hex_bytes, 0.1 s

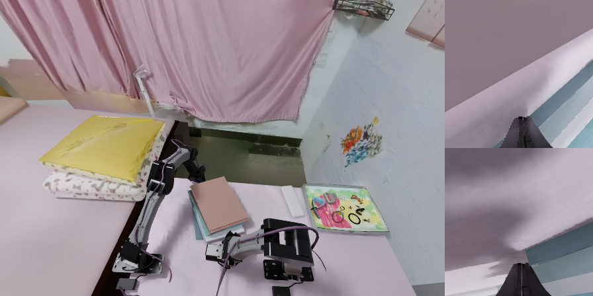R 100 903 245, 21 76 61, -80 -22 55, 0. L -76 911 534, 58 72 -38, 77 -64 -3, 0. Camera 924, 2 74 67, 100 -3 0

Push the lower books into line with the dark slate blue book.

90A8C178B7BA87284BFFF804801808800800800FFF
